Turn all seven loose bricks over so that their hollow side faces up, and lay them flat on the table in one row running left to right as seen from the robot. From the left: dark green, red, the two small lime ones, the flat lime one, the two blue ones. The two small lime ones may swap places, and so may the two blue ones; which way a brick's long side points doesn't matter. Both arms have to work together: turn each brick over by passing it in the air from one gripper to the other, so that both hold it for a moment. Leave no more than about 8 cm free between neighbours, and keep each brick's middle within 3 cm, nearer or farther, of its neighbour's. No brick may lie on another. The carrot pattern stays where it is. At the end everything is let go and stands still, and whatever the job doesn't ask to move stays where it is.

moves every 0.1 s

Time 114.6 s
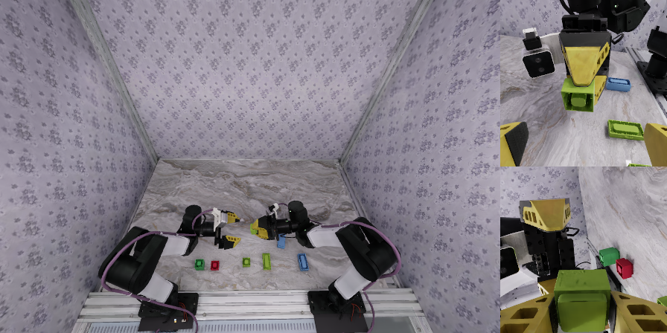C547 R506689332402521497521597486031 L495685331599513506508489401081

R487456496514497523490 L520467500512503487500
R494457499515498518490 L515470498512502491500
R497462501514499514490 L512477501510500493500
R499471499512499510490 L511484505507499495500
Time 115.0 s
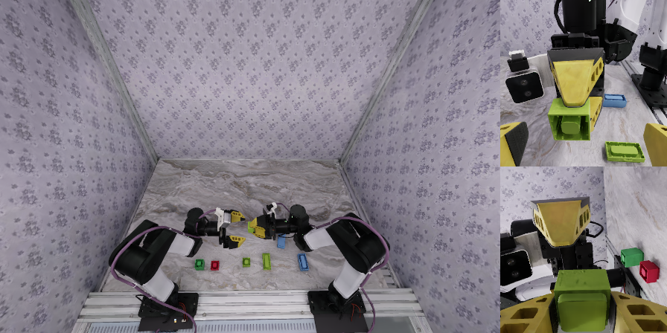C547 R503683331400507497507599488031 L501681329600504503503493400081

R499478499511499508490 L512487505506499496500
R500481499510499506490 L509487506506499497500
R499482499510499506490 L509485507507499497500
R499483499510499506490 L509485507507499497500
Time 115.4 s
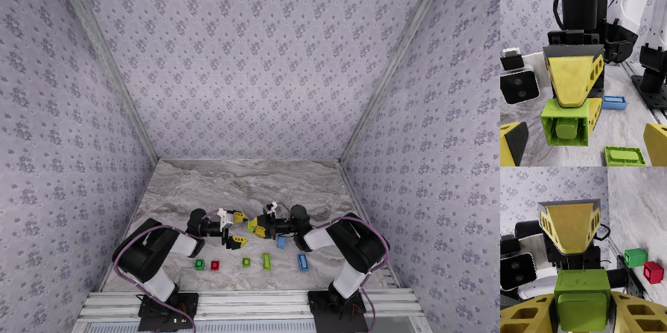C547 R503682331400506497506599489031 L503681329600504503503493400081

R500483499510499506490 L509486505507499497500
R499483499510499505490 L508488505506499497500
R499484499509499505490 L507488504506499497500
R500484499509499505490 L506488505506499497500
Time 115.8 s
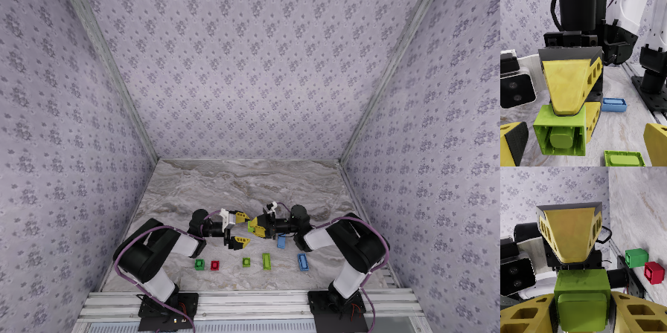C547 R503682331400505497506599489031 L505681329600504503503493400081

R500484499509499505490 L504488506506499497500
R499484499509499505490 L503488506506499497500
R499484499509499505490 L503488506506499497500
R499484499509499505490 L503487506506499497500
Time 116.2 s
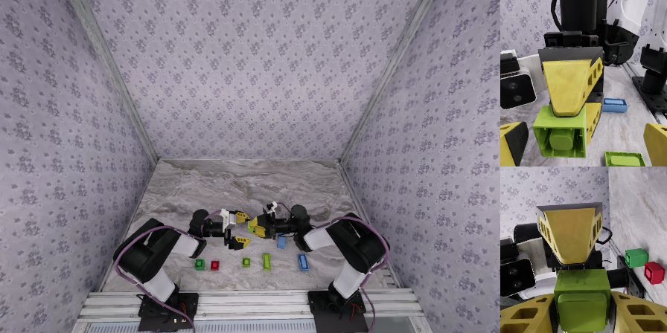C547 R503682331400505497506599489031 L505681329600504503503493400081

R500484499509499505490 L503488505506499497500
R500484499509499505490 L503488505506500497500
R500485499509499505490 L503488505506500497500
R500485499509499505490 L503488505506500497500
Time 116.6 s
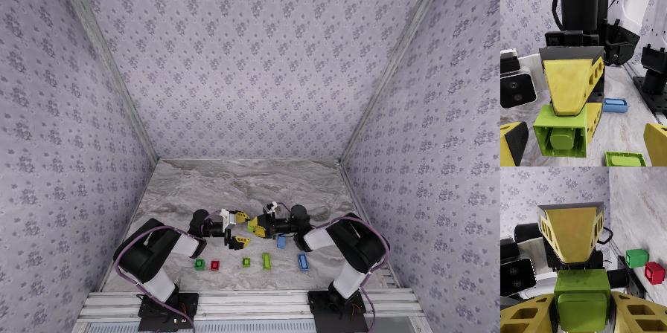C547 R503681331400505497505599490031 L505681329600504503504493400081

R500485499509499505490 L503487505506500497500
R500486499509499505490 L503487505506500497500
R500486499508499504490 L503487505506500497500
R500487499508499504490 L503487505506500497500
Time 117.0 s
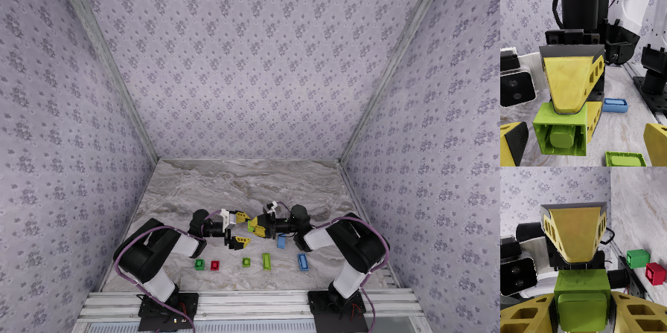C547 R503681331400505497505599491031 L505681329600504503504493400081

R500487499508499504490 L503487505506500497500
R500487499508499504490 L502489504505500497500
R500487499508499504490 L501492502504500498500
R500487499508499504490 L500495501503500499500
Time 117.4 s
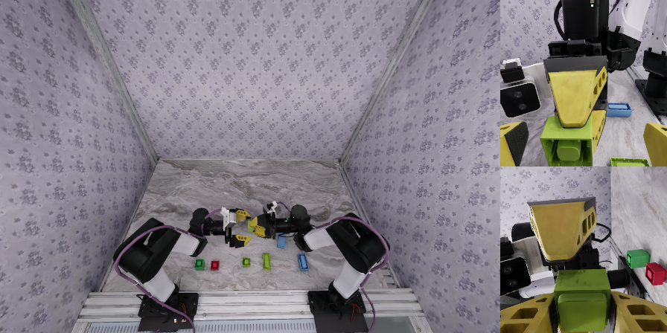C547 R503681331400505497505599491031 L506678330600502504504497400081

R500487499508499504490 L500497500
R500488499507499504490 L500497500
R500489499506499503490 L500497500
R500492499505499502490 L500497500
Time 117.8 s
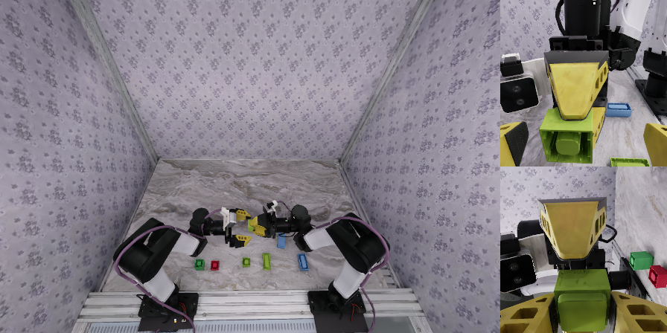C547 R503679331400503497503600494031 L506678330600502504504497400081

R500494499504499502490 L500497500
R500494499504499502490 L500497500
R500494499504499502490 L500497500
R500495499503499501490 L500497500
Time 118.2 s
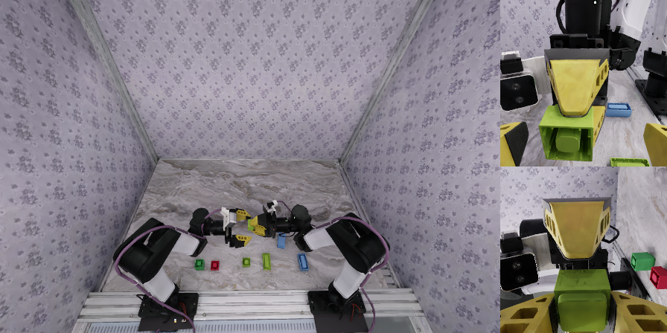C547 R503679331400502497502600495031 L506678330600502504504497400081

R500496499 L500497500
R500497499 L500497500
R500497499 L500497503501500499493
R500497499 L500497506501500499493
R500497499 L500498507501500499486
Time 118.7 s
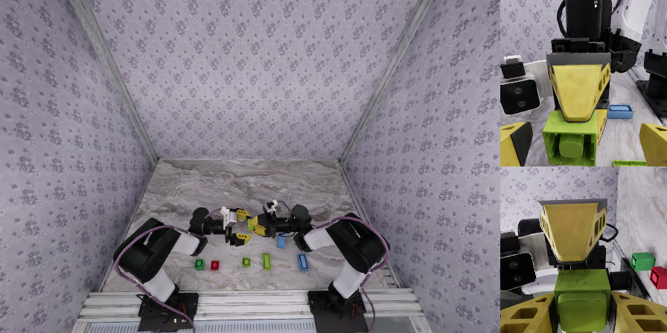C547 R503679331400502497502600496031 L506677331600501504504499400073

R500497499 L499501507500500500486
R500497499 L498504505499500500486
R500497499 L498506504498500501486
R500497499 L498507503498500501486
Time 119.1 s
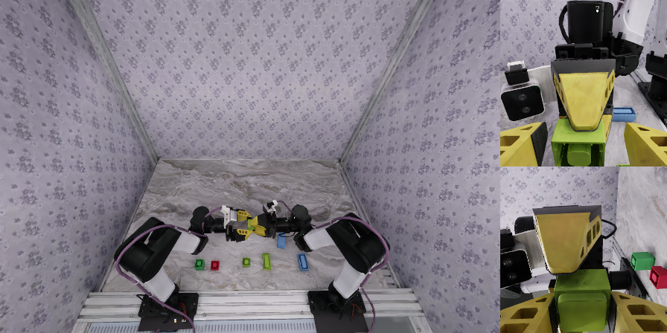C547 R503679331400502497502600496031 L507676332600500504504500400051

R500497500 L498506503498500501486
R500497500 L498506502498500501486
R500497500 L498507502498500501486
R500497500 L498507502498500501486
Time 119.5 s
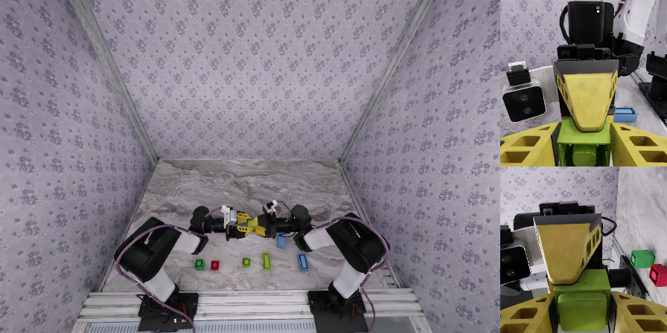C547 R503679331400502495502600497031 L507676332600500504504500400032

R500497502 L498506502498501501489
R500497502 L498507502498501501491
R500497502 L498507502498501501493
R500497502 L498507502498500501493
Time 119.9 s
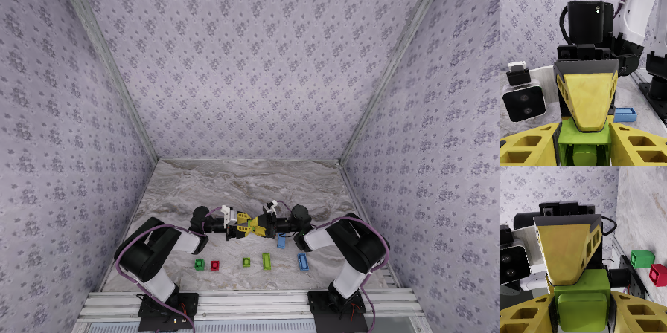C547 R503679331400502495502600497031 L507676332600500504504500400031

R500497502 L498507502
R500497502 L498507502
R500497502 L498507502
R500497502 L498507502
R500497502 L498506502
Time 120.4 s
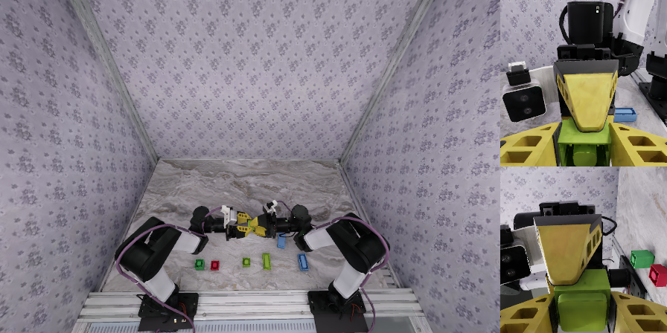C547 R503679331400502495502600497031 L507676332600500504504501400031

R500497501 L498506502497500501490
R499497501 L498507502497500501490
R499498501 L498507502497500501490
R499498501 L497507502497500501490
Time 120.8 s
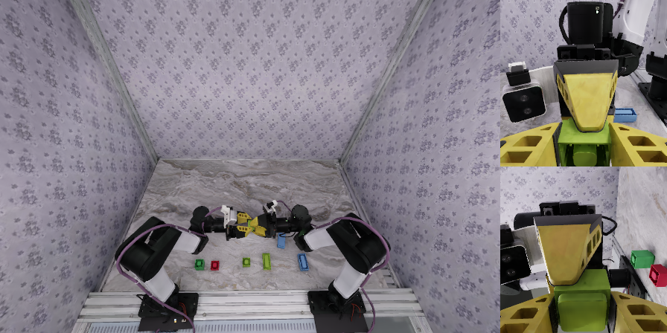C547 R503678331400502495502600497031 L507676332600500503503501400031

R499498501 L498507502497500501490
R499498501 L498507502497500502490
R499498501 L497507502497500502490
R499498501 L498507502497500502490
R499498501 L498507502497500502490
R499498501 L498507502497500502490
R499498501 L498508502497500502490
R500498501 L497508502497500502490
L498508502497500502490
L498508501497500502490
L498508502497500502490
L498508502497500502490
L498508501497500502490
L498508501497500502490
L498509501497499502490
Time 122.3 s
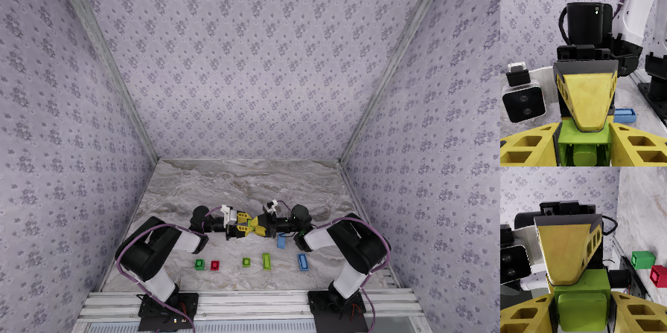C547 R503678331400502496502600498031 L507676332600500503503501400031

R499499501500500500540 L498508501497499502490
R499499501500500500540 L498508501497500502490
R500501500500500500539 L498508501496500502490
R500505500499500499515 L498508501496500501490
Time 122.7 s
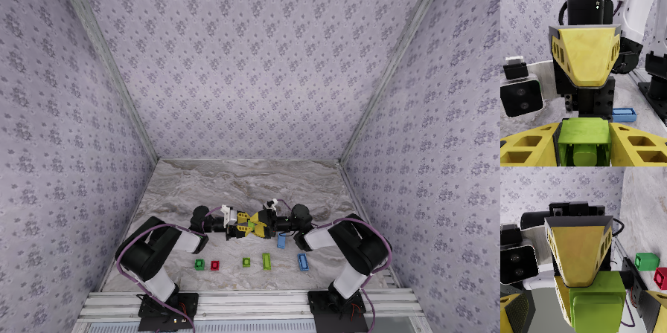C547 R503676331400500496500600499076 L507676332600500503503501400031

R500507500498500499508 L498508501496499501490
R500507500 L498507501497499501490
R500507500 L497504501
R500508500 L497504501
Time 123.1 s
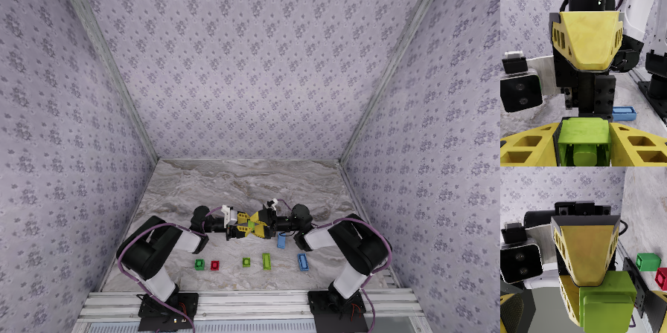C547 R503676331400500496500600499083 L507677332600501503503500400031

R504508500 L494504501
R509508500 L491504500
R516510500497500494500 L487506499497500505490
R522512498497500490500 L484507495497500509490
R527517496496500482500 L482509490497501517490
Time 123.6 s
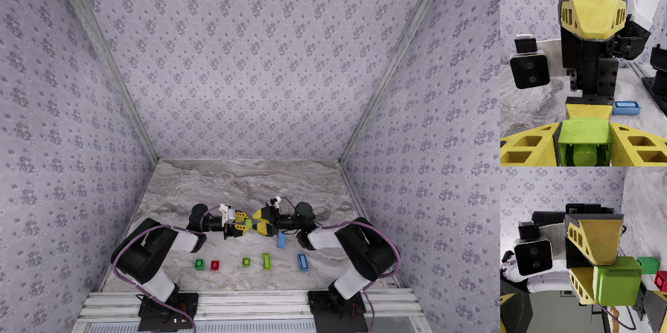C547 R506673333400502500502600502083 L504677333600505506506500400031

R528526492494499475500 L482511486497502522490
R527536491490498470500 L483519483495502527490
R527542490488498467500 L483530480492502530490
R529549488486499464500 L482540476489500533490
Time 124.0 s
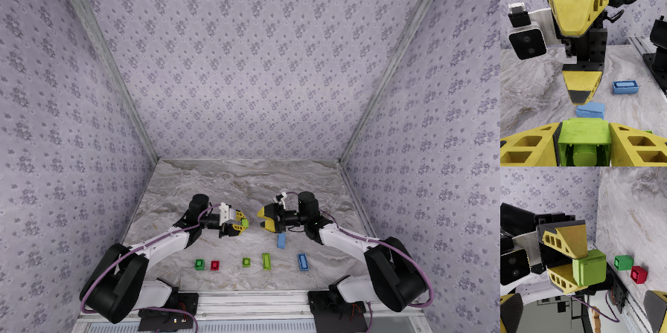C547 R511672334402519502519598504083 L501675332598521506504506400031

R531550486486500463500 L482541472489500534490
R533548484487500462500 L483538469491500534490
R534546482488500463500 L484534468493501533490
R535544481488500465500 L483530469494500533490
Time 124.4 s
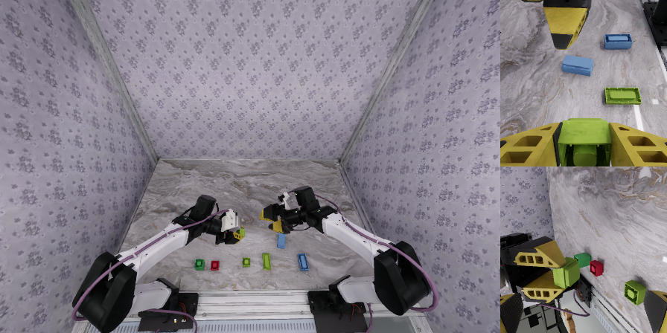C547 R518681335414551504551586498083 L498685326584554504504501400031

R534542482488501466500 L481527472495499532490
R533539483488501466500 L481524473496499531490
R533538484489501466500 L480522475496499531490
R532539483488500466500 L480521475497499531490
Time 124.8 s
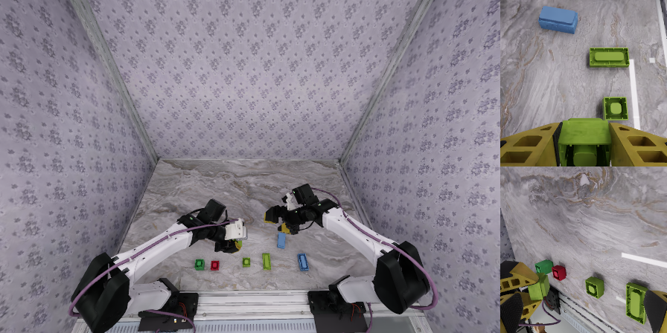C547 R526686335432573507573568493083 L495691319565576502502500400031

R532539482487500466500 L480520476497498531490
R533538483487501466500 L479523477496497532490
R534535483488501466500 L477525478495496533490
R534533483488501466500 L477523480495495533490
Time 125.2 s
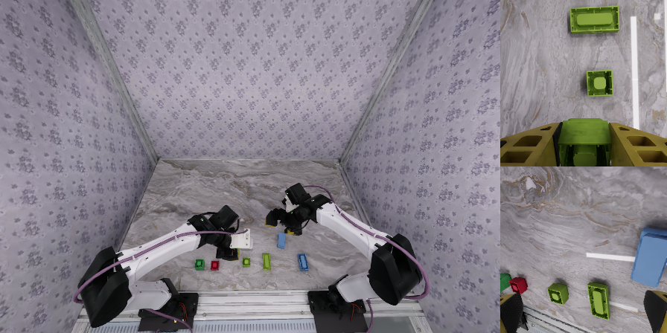C547 R531693335456589506589545490083 L493696313541591501499501400031

R533530483488502465500 L477520481496494533490
R531532483487503465500 L477521483497494533490
R531533483487505465500 L478523485497494533490
R530538482487505468500 L477528487497494529490
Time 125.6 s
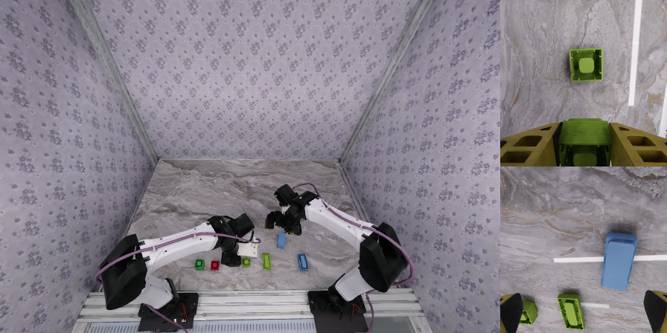C547 R535699335480598505597520488083 L491703309515599500499500400031

R529539482488505472500 L478529489497495525490
R525538483489504479500 L480527492498495517490
R522535483490503485500 L483524494499496512490
R519530483491502488500 L486518494499497508490
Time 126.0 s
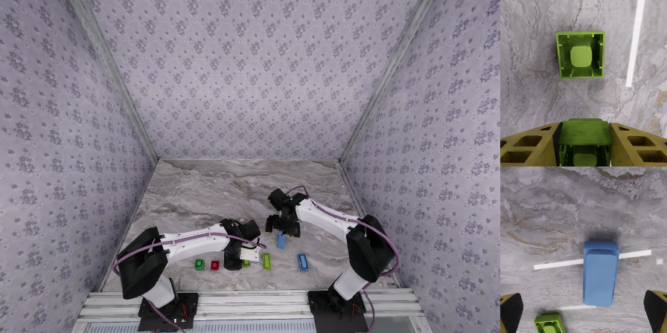C547 R537706336494600504599507485083 L489709308502600500502500400031

R518530482491501490500 L487519493498497506490
R516529482490501491500 L488520493498498506490
R516529481490501491500 L489520493498498505490
R516527481490501492500 L489517493498498505490
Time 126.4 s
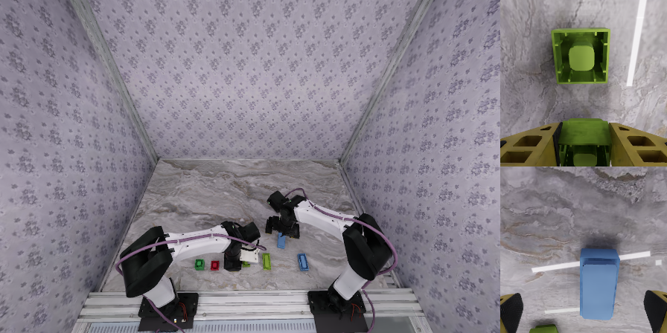C547 R537709336495600505599506484083 L489713308501600500502500400031

R516526480490501492500 L489516493498498505490
R516526480490500492500 L489516493498498505490
R516526480489500492500 L488516492498498506490
R516526480489500491500 L488515492497498506490
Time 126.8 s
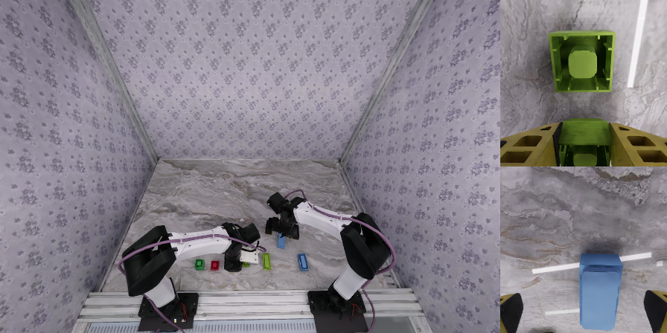C547 R537711336494600505599506484083 L489715308502600500502500400031

R517525479489500491500 L488514492498498505490
R517523479489500491500 L488512492498498505490
R517521478489500491500 L487511491497498505490
R517520478489500492500 L488509492497498506490
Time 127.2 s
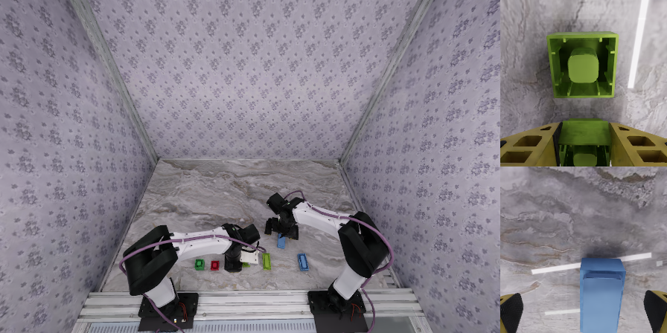C547 R537712336495600505599506484083 L489716308502600500502500400031

R517519478489500492500 L488509491497498506490
R518519478489500492500 L487508491497498506490
R518518478489500491500 L488507491497498505490
R518518478489500491500 L488507492498498505490
R518518478489500491500 L488507492498498505490
R518518478489500491500 L488507491497498505490
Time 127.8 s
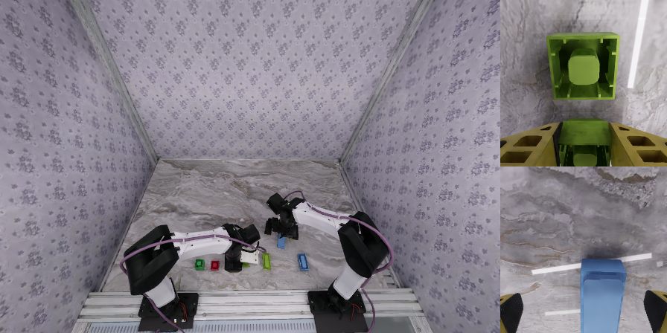C547 R537713336495600505599506484083 L489717308502600500502500400031

R518518478489500491500 L487507491497498505490
R516516479490500492500 L487507491497499506490
R513509482492500494500 L487507491497499506490
R509503488495500496500 L487507491497498505490
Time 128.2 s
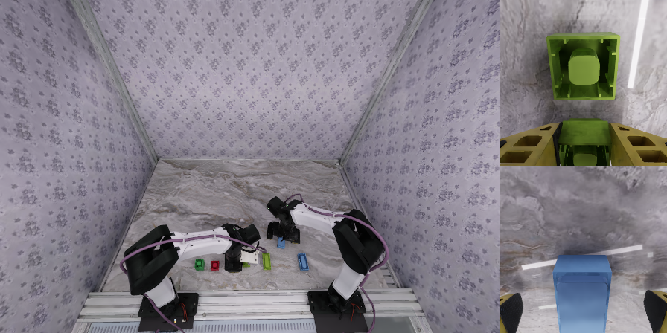C547 R540717333500600499599500484083 L489717308502600500502500400031

R506501492496500497500 L487507491497498505490
R506501492496500498500 L487507491497499506490
R506501492496500498500 L487507491497499506490
R505501492496500498500 L487507491497498505490
R505501492496500498500 L487507491497498505490
R505501492496500498500 L487507491497499506490
R505501492496500498500 L487507491497499506490
R505501492496500498500 L487507491497498505490
R505501493497500498500 L488507491497498505490
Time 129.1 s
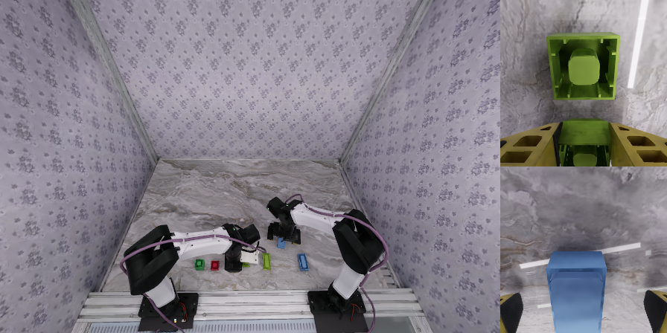C547 R541717332501600498599499484083 L489717308502600500502500400031

R503501495 L487507491497498506490
R502500497 L487507491497499506490
R501500498 L487507491497498506490
R501500498 L487507491497498505490
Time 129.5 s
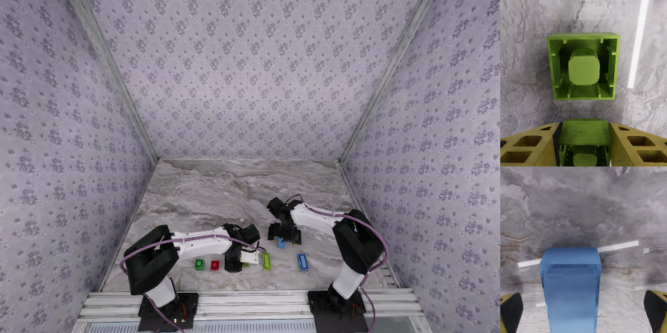C547 R541717331502600497599498484083 L489717308502600500502500400031

L487507491497498505490
L487507491497499506490
R499500501499501500460 L487503491497499506540
R497500502499503500460 L487498491497498505540
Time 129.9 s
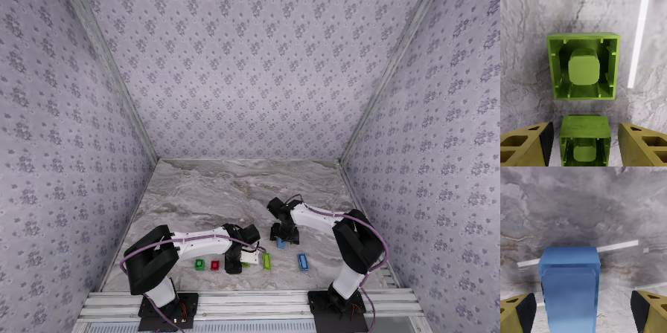C547 R542717331502600496599497484054 L489717308502600500502500400057

R496500503500503500460 L487498491497498505540
R494498506501504501477 L487499491497499505525
R494496507501503501487 L488498491497499505516
R494496507501502501491 L488496491497499505505
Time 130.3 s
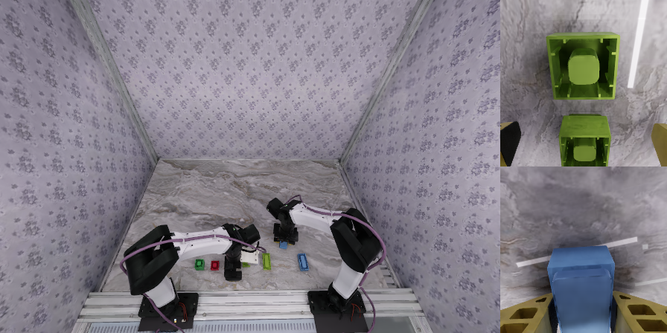C547 R542718331503600495598496482031 L489717308502600500502500400092

R494496506501501501491 L489487492498499502500
R494496506502501502491 L490479494498499499500
R494496506 L492471496498499493500
R494496506 L494467498498499488500
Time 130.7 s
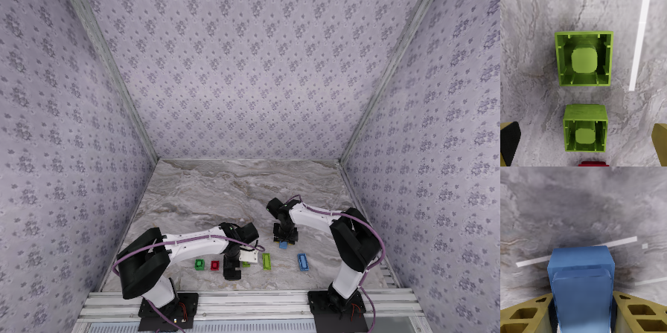C547 R542718331503600494598496481031 L489711309507600502503502400092

R494490506 L494471500497499485500
R494485506 L494476498496500484500
R492476506502500506490 L494484497495501484500
R490469505502500510490 L496489497495502483500
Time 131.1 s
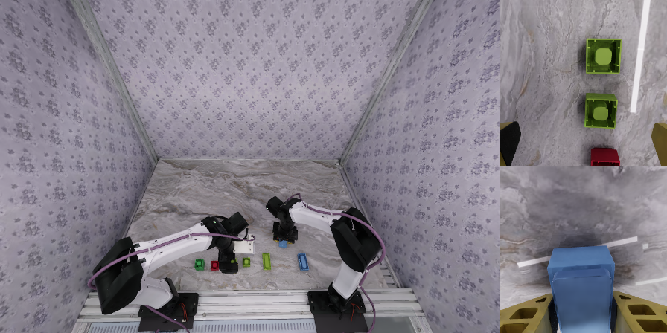C547 R541716331503600495598496481031 L488703312523597504505502400092

R487463504503499518490 L499490499495502481500
R482458503504498525490 L503489501497503479500
R478459503505496530490 L506487502498503478500
R474463500504495532490 L508486502498503477500
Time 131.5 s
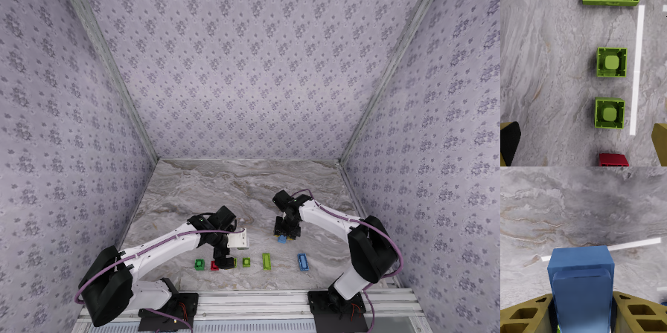C547 R538706332485599498597514480031 L488699316541591503506501400092

R469470498503493533490 L509486502498504477500
R465473500504493534490 L509485502498504476500
R462471502506493535490 L510484502499504476500
R460468504508493537490 L510483502499504475500
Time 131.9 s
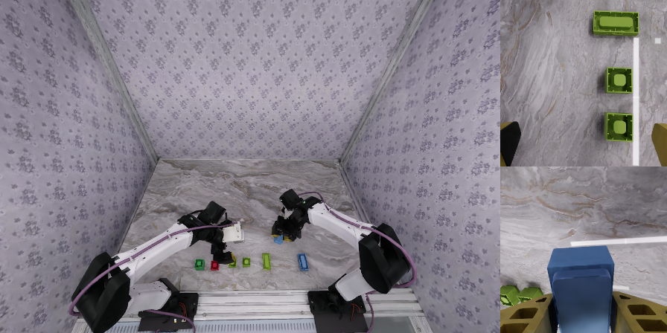C547 R533702330461592495591537480031 L489696319558582504507500400092

R458465506509493538490 L511481503500504475500
R458463507510493538490 L510481503500504475500
R458461507510494539490 L510480503500504475500
R459458507511495539490 L510479503500504474500
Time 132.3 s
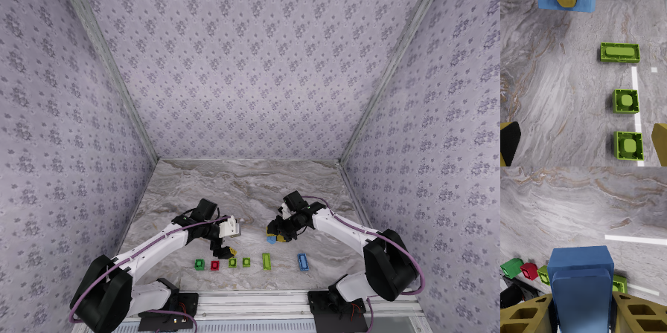C547 R524698329438578495578561484031 L491692323573568504507499400092

R460455508511495540490 L510478503500504474500
R460453509511495540490 L510477503500504474500
R461450509511495540490 L509478504500504474500
R462448508512495540490 L509479504499504474500
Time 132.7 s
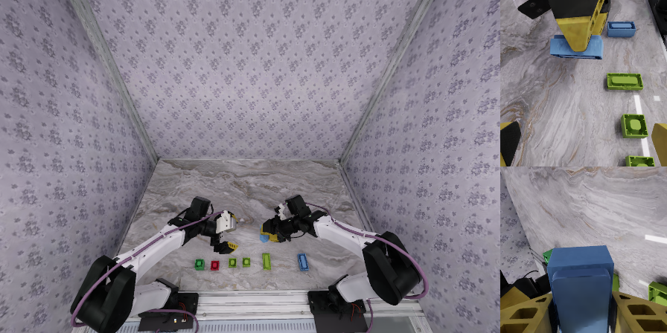C547 R517695329421561497560578484031 L493687327585553506506501400092

R464447506513494541490 L508480505498503474500
R467446506513494541490 L508481505498503474500
R470449503514493541490 L506481505498503475500
R474451502514492540490 L506480505499504475500
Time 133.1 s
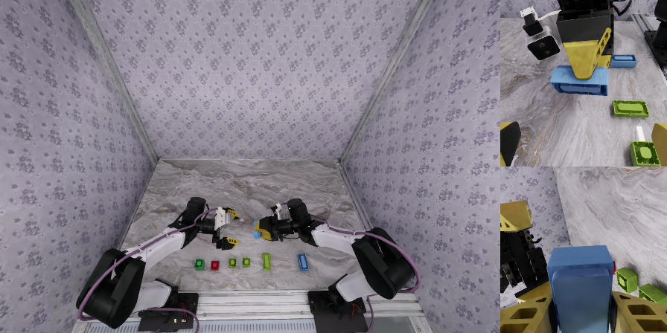C547 R508690331406533500532593484031 L495683331595531507507500400092

R479453499514492536490 L504480504499504475500
R483452497516492534490 L503480503500504475500
R488454494516493527490 L506480501501504478500
R493457492516493521490 L510478499503504481500
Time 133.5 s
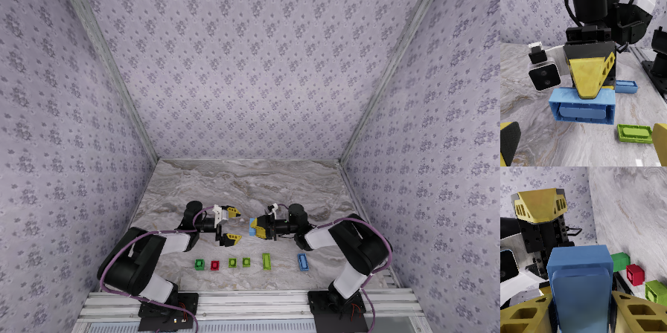C547 R504687333401513501513598485031 L496682334599511507507495400092

R497460491515494516490 L515478496504503486500
R499468491513494512490 L517482493504503491500
R500477491511495508490 L514487491502502495500
R500482491510495506490 L511494496
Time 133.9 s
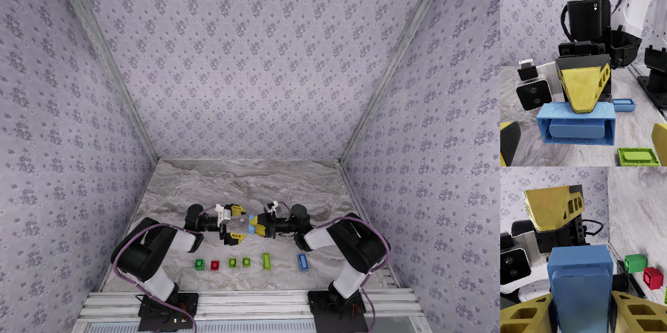C547 R503682333400506500506599490031 L501677333600502503503500400092

R500484491509495506490 L510498500
R500484491509495506490 L511500501
R500484491509495506490 L509500501
R500485491509495505490 L508501501
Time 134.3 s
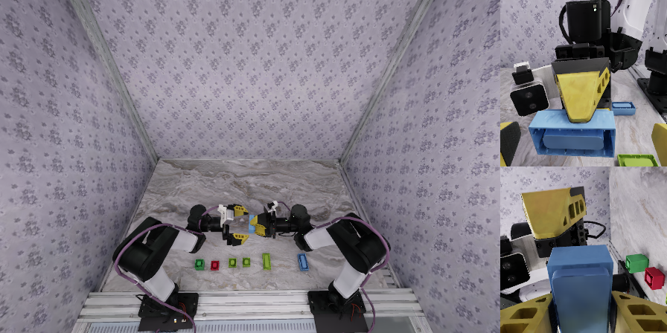C547 R503681333400505500505599490031 L504677333600502503503500400092

R500486491509495505490 L509501501
R500486492509495505490 L508500501
R500486492509495505490 L507500500
R500486492509495505490 L506500500
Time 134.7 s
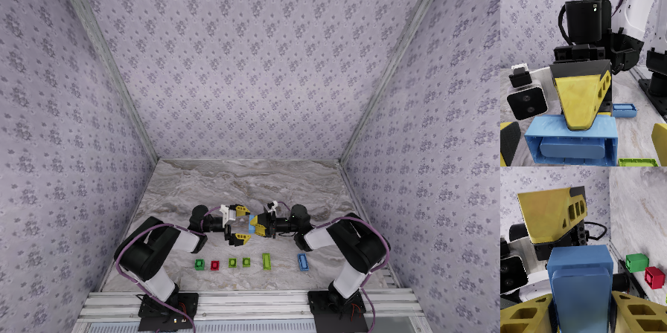C547 R503681333400505500505599490031 L506677332600502503503500400092

R500486492509496505490 L505501499
R500486492509496505490 L504501500
R501487493508496505490 L502501501
R501488493508497504490 L502501501
